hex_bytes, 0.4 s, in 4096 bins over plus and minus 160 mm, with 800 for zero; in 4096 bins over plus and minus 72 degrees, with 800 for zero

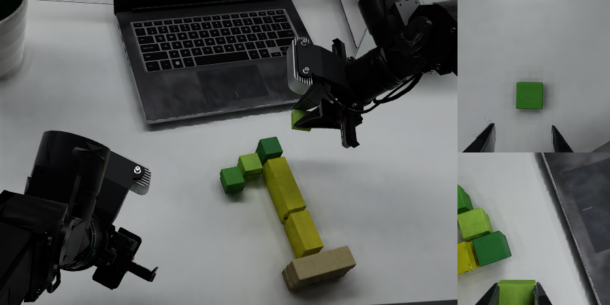R 225 624 495, -53 85 2, 1 -2 100, 26. L -36 639 282, 17 91 39, 91 1 -41, 41. Camera 708, 16 82 55, 98 -19 0

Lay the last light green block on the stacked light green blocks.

A556399BB8E28016A4D4C7FC7F380080080180486A
